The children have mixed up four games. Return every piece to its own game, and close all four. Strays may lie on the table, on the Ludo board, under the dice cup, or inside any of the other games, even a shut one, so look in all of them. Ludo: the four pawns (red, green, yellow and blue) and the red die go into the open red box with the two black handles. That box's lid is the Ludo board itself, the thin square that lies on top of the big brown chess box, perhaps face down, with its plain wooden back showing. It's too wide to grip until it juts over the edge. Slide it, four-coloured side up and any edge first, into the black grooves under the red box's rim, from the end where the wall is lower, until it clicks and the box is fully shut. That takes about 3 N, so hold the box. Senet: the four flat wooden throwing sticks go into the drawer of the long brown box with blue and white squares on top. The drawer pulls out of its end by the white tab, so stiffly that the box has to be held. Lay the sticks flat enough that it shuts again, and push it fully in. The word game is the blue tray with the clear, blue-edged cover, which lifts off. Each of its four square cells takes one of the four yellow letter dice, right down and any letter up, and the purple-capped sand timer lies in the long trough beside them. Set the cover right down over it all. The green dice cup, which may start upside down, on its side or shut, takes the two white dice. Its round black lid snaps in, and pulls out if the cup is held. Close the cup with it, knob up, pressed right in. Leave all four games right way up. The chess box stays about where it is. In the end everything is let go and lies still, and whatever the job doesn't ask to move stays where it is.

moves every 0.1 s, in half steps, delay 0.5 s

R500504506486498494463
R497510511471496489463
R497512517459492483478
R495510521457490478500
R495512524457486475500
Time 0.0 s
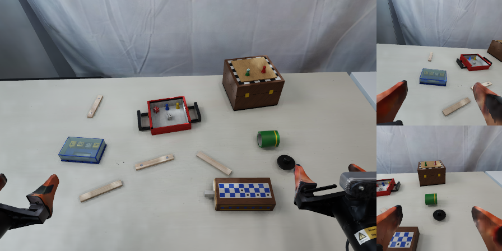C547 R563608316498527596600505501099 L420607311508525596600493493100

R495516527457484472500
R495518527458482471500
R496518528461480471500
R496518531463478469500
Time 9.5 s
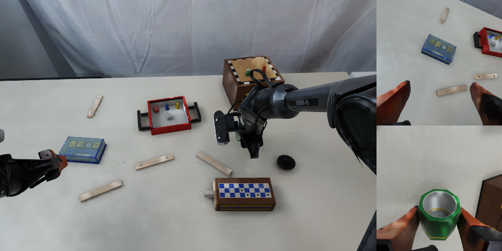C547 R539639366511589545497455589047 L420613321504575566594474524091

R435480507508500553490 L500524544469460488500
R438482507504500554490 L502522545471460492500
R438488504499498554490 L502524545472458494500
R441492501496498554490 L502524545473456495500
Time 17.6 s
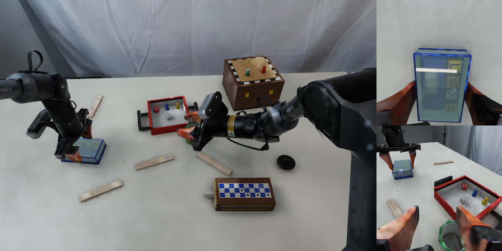C547 R493631367415537537540501592051 L421645357500600500508500600068

R494502514503514480481 L500440500
R494502517505514479491 L499436499
R494504520505518479500 L478440480500508500490
R494504522505520476500 L456454459500516500490
R494502525505520476500 L446464449499520501490
R492500527504520475500 L441480440499520501490
R491498528502520476500 L439490439499522501490
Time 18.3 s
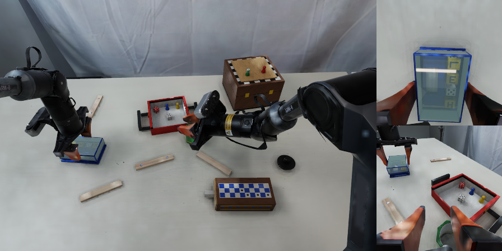C547 R492631368419542540544498590033 L421642357500600499508501600068

R491500528502520476500 L435496437499522501490
R495498521502514484500 L453496459501516501490
R495498521499514484500 L453498462504516502490
R492496524498516483500 L446498455506516503490
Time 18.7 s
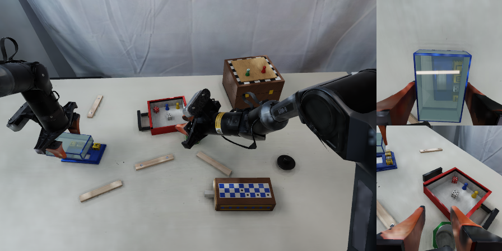C547 R491632370430552549553491585033 L415635352500600499516501599068

R491498528495522480500 L436500444506518503490
R494500520495516486500 L452498460504514502490
R494506520492516486500 L457514466504512502490
R492512524489520483500 L456530465506512503490
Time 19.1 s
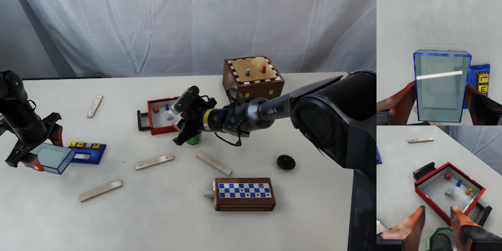C547 R490633373442560555559485579033 L406635342501600496526504597068

R495512524486520483500 L459532465504512504490
R494514525481524482500 L471542478504508504490
R489516524476524484500 L485546493504504504490
R491516520481520488500 L493542498
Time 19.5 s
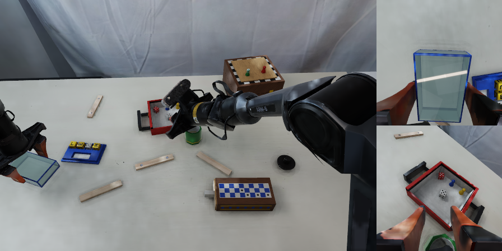C547 R488631377453566559566482573033 L398636334502600497533502594068

R492516521476520489500 L496526498
R492516524472522491500 L496510498
R492514518476518492500 L496502498
R494516514476514495500 L497500497
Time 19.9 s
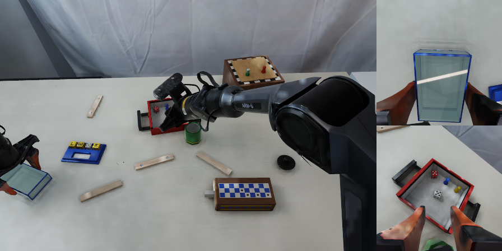C547 R486632381466573559573481565033 L393642330502600498537501593068

R494516514477512497500 L497500497
R494514514479512498500 L497500497
R500514514482510498500
R502512517483508500500
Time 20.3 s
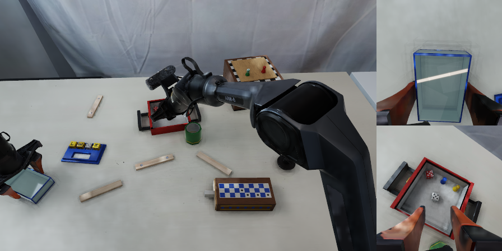C547 R484632384477582553581486557033 L392646330501600499537500593068

R504512518482506501500
R502512520480506502500
R505512514484504501500
R508512509490502498500 L501500499500500500515
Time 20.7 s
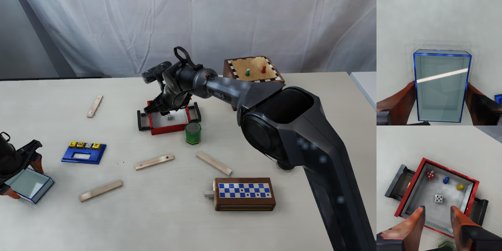C547 R482633386481588544585493552033 L392646330501600499537500593068

R510512507 L501500499499500499515
R510510507 L501500499499500499512
R510508507
R510508507
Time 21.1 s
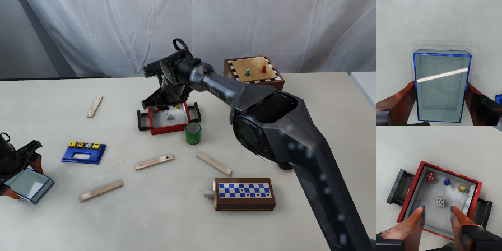C547 R480633388480591536587499549033 L392646330500600499538500593068

R508506506
R504504504
hold
hold
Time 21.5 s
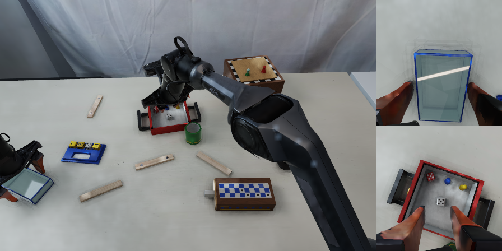C547 R480634388481592533588501548033 L392646330500600499538501593081

hold
hold
R498516504501502499500 L499472501
R496532507 L500448500
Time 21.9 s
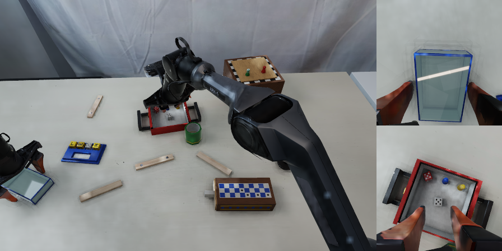C547 R481634389481592533588500548033 L392646330500600499538501592081

R496530507501504501500 L500452500
R494528508 L500452497
R493526510504504502500 L502456496
R493528507 L500456494
R494528505501504499500 L502462496
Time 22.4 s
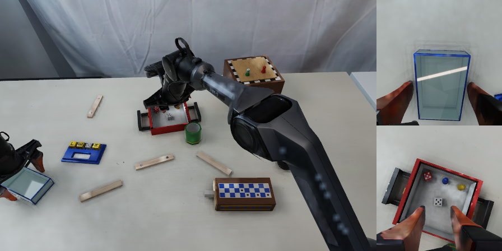C547 R481636389482593533588500548033 L392644330500600500538500592081

R494520503 L502474496
R490514504 L502486496
R489512505504502502500 L502494496
R487512507506504503500 L500496497
